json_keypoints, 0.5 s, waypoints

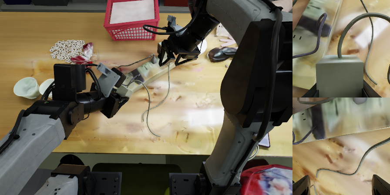R 382 -80 137, -4 44 -90, 38 -83 -42, 71. L 264 82 105, 52 -54 -66, -64 -76 12, 37. Camera 19 -5 559, 47 1 -88, 1 -100 0
{"right": {"points": [386.5, -133.5, 244.2, 365.1, -42.8, 155.9, 399.4, -118.1, 117.4]}, "left": {"points": [201.1, 146.4, 184.7, 245.8, 60.5, 108.5, 281.8, 103.8, 101.9]}}

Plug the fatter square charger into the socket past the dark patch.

{"right": {"points": [306.7, -156.6, 271.5, 292.3, -40.0, 219.5, 314.1, -101.9, 155.4]}, "left": {"points": [253.3, 106.5, 186.7, 282.4, 2.1, 134.3, 301.0, 9.3, 134.1]}}
